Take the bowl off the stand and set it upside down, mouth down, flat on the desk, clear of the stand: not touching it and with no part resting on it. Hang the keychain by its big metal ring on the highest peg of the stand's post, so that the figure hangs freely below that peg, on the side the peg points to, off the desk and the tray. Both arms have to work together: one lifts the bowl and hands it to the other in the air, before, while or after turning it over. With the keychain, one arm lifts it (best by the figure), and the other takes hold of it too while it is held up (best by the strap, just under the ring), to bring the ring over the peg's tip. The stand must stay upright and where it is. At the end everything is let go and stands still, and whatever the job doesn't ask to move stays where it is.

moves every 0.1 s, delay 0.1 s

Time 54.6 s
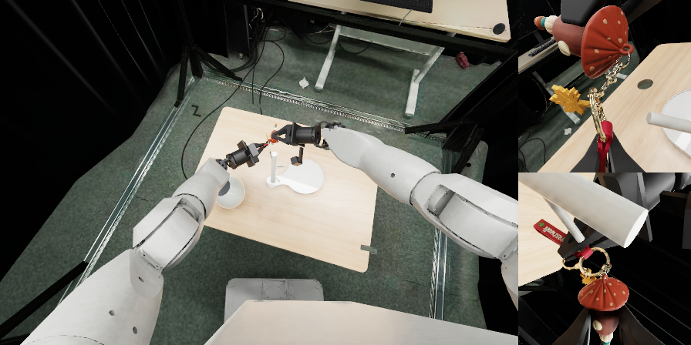C567 R510695373417547529446420475023e598618272 L504712375582516555544542421005e455627268 E500566

R506502496 L498505494506501505495
R504501497 L497506495502500503495
R502500499 L496506496
L497505497
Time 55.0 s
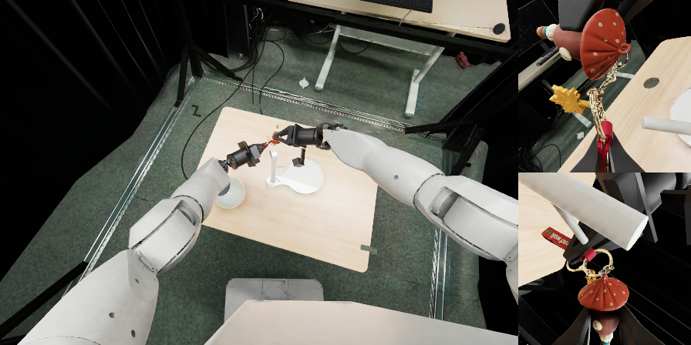C567 R512696372417547529446420475023e600618271 L505712375582515555542550424005e453628267 E500566

L497505497
L497505497
L498505497
L498504497
L499503498
L499503499
hold
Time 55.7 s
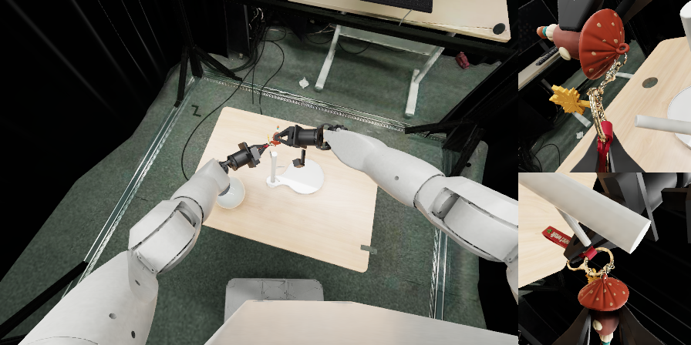C567 R512696371417547529446420475023e600618270 L505712374582515555542550424005e453628266 E500566

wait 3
R500502499 L500503498
R501504498 L501505496
R502507495 L501508493
R502509493 L502510491
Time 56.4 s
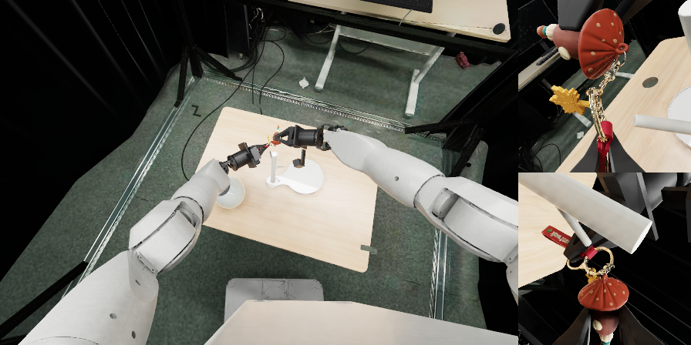C567 R512696371417547529446419475023e600618270 L505713374582515556542550425005e453628266 E500566

R503511491 L503511489
R504512492 L505512488
R503510494 L505510490
R503509495 L504508492
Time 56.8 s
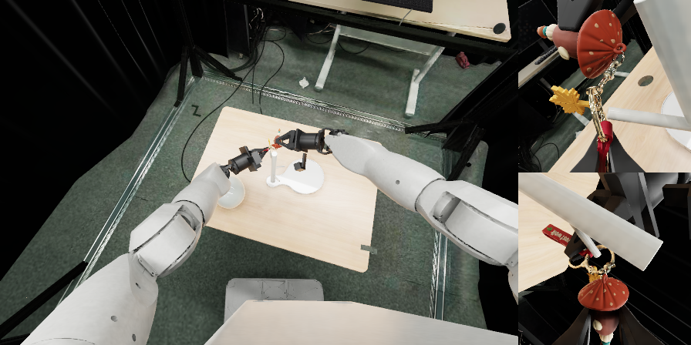C567 R513699369417547529446419476023e601619269 L506715371582515556542550425005e453629265 E500566

R503508496 L504507493
R504509495 L504508492
R503508495 L504508493
R503508495 L504508493
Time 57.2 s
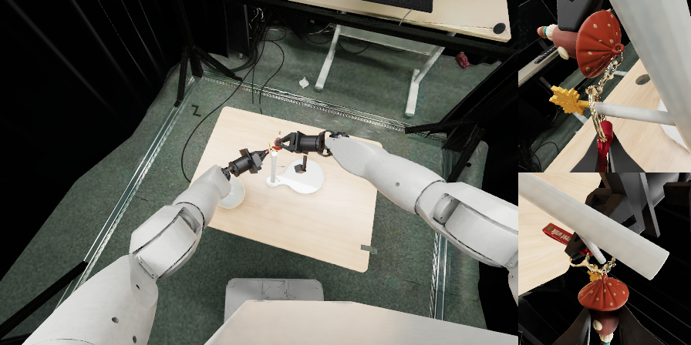C567 R514700368416546529447419475023e601619268 L506716369581515556542550425005e453629264 E500566

R503508496 L503508493
R502506497 L503506494
R501506498 L503505495
R501504499 L502504497
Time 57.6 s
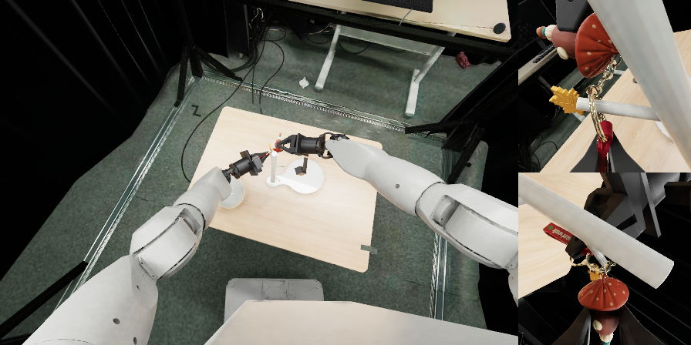C567 R514701367416546529447419475023e601620267 L507718368581516556542551425005e453630263 E500566

R501503500 L501503498
R501503499 L501503498
R501504499 L501503498
R501503500 L502502499
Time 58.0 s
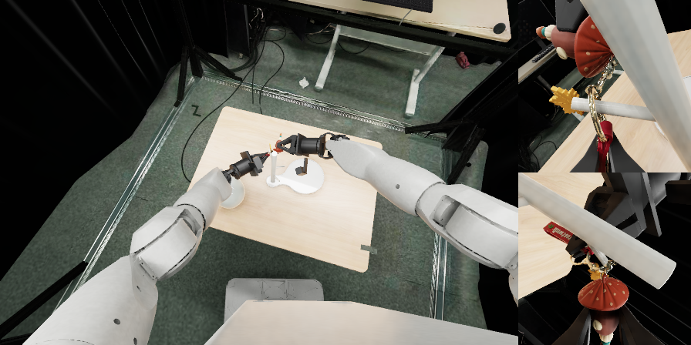C567 R515702366416547529446419475023e601620267 L507718367581516556542550424005e453630263 E500566

R500502500
hold
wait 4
L500501501500500500514
L500501501500500500511
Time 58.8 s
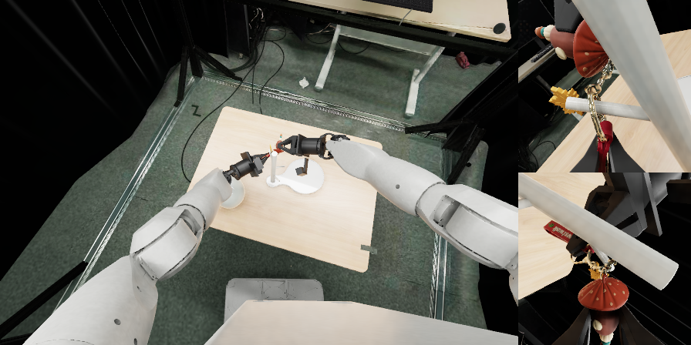C567 R515702366416547529446419475023e601620267 L507718367582516556542550424006e453630263 E500566

R500502500 L500500501500500500509
R502505499 L499499503
R502506498 L499499502
R502506498
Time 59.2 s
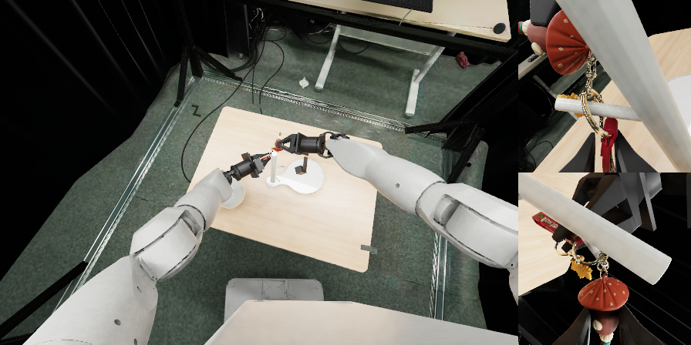C567 R514700367416546529447419474023e601619268 L508719366582517555541550423015e453630263 E500566

R501505498
R501504498 L499501501
R501503499 L498502501
R500503499 L499502501
R501503499
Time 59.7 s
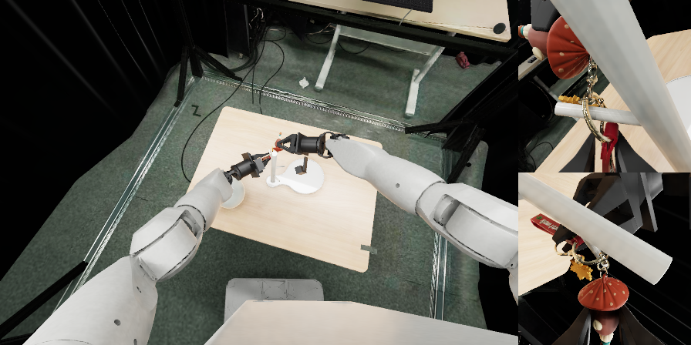C567 R514701367416546529447419475023e601619268 L508719366582517555541550423015e452630263 E500566

R500502499 L496500498501500500505
R500502499 L491498495501500499505
R503506502500501501490 L479497488500500500506
R505510505500502503490 L467499481
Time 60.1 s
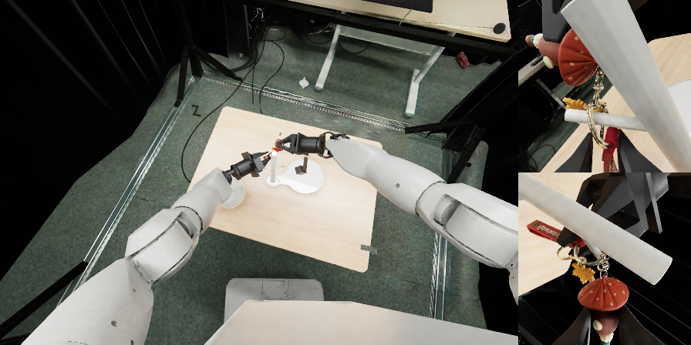C567 R515701367416546529447419475023e601620268 L508716366582515555541550424020e448631260 E500566

R505517507500504505490 L461497476494499498514
R502520507500504506490 L464495477489498496512
R498517503500503504490 L474496484491498496507
R493514502500502504490 L485493487493500496516
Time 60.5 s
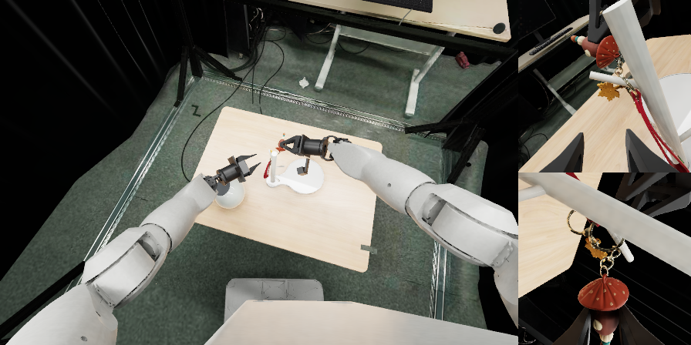C567 R518707370415541533451416477022e595621269 L494714359582518555544542421033e431632250 E500566

R492511501500502504490 L493493489492500495515
R493511502500502503490 L495490492493500495509
R493507501500502503490 L491495493494499497500
R494506501500502503490 L492498492495499498500
